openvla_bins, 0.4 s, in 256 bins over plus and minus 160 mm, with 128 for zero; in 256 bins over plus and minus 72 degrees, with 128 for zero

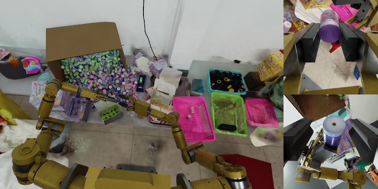R -148 35 1086, -86 -30 41, -7 87 50, 50. L -185 38 1075, 88 27 40, 33 25 -91, 24. Camera 1243, 2 -49 -87

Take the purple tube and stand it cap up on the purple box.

156 135 125 137 139 116 116 69 122 118 131 108 149 0
